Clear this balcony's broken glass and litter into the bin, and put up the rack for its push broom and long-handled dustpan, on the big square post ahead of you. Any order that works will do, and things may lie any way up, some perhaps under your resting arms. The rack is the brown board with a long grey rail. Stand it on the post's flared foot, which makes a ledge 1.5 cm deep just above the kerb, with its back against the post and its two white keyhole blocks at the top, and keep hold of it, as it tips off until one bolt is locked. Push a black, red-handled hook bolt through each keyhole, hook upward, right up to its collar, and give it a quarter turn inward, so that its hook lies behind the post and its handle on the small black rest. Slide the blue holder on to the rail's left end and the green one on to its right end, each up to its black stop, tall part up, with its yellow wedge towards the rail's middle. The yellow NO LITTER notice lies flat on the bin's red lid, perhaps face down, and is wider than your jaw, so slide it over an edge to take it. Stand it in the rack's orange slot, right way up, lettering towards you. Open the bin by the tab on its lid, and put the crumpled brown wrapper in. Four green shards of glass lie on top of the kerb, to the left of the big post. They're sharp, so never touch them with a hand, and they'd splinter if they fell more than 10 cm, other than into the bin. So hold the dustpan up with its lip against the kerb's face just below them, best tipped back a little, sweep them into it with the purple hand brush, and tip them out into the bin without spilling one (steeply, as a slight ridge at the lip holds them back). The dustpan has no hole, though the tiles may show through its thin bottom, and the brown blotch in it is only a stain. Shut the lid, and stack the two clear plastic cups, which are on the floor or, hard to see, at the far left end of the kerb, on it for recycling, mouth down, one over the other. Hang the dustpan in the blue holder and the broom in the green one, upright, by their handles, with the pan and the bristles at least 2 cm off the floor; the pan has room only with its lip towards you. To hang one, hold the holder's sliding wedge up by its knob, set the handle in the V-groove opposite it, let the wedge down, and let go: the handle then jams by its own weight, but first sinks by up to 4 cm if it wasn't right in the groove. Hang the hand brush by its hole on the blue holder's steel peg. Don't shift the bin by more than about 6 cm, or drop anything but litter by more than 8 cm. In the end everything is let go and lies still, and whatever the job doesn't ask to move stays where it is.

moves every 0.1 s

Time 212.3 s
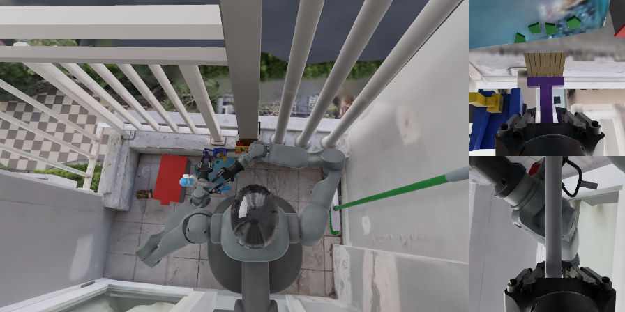C575 R448833297420515442559511420023e595806318 L434887357502542591400500502032e383822219

R504501499 L499490479
L501488475
L501488479
L500491485
L495492492501502500500
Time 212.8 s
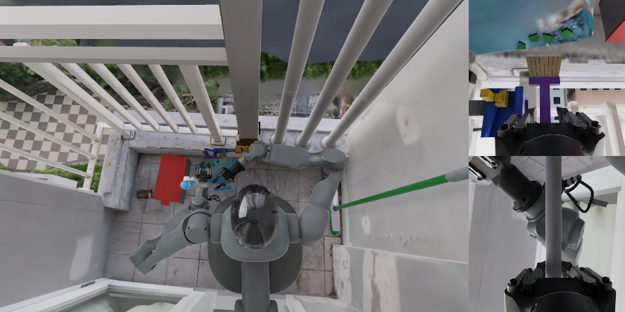C575 R449833297420515442559512420023e596806318 L434883347503542591400500503034e380813214

L491493496
L489495498502502501500
L492496498
L492499498501501501500
L493498498501502500500
